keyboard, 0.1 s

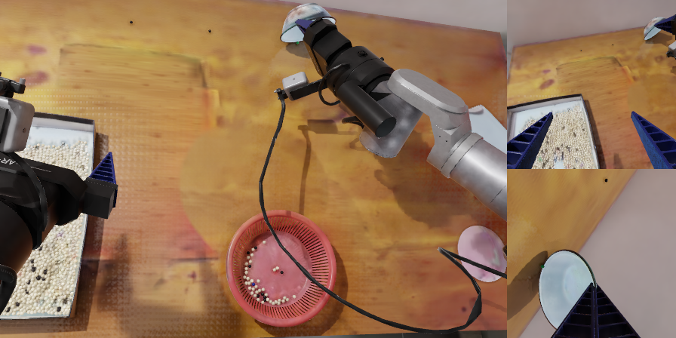R 212 604 508, -41 46 79, -59 -79 16, 3. L -131 473 179, 17 59 79, 98 0 -21, 103. Camera 699, 19 93 33, 98 -20 0

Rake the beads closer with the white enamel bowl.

R> d4 s11 x3
